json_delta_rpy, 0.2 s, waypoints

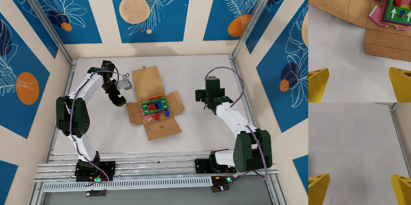R 357 -302 139, 69 -19 -70, -7 -98 19, 93. L 369 191 111, 11 -26 -96, -90 -44 2, 92. Camera -170 -9 956, 50 1 -86, -2 -100 -2

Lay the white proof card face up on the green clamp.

{"right": {"position": {"x": 0.4, "y": 1.0, "z": 0.5}, "rotation": {"roll": -0.3, "pitch": -0.2, "yaw": 0.9}}, "left": {"position": {"x": -8.9, "y": 75.5, "z": -4.0}, "rotation": {"roll": 2.8, "pitch": -1.2, "yaw": -1.4}, "grip": 1.00}}
